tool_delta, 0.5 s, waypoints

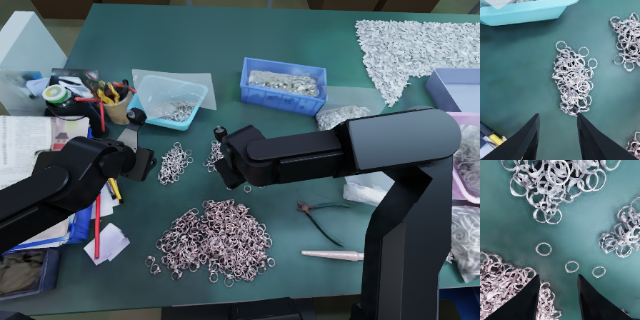R 26 526 223, 1 100 1, 86 -1 52, 38. L -200 486 250, 16 88 44, 94 0 -33, 37. Base. Camera 583, 5 88 47, 100 -6 0

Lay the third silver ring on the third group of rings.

R506490509499502502501 L492487491500505500501 B500500500
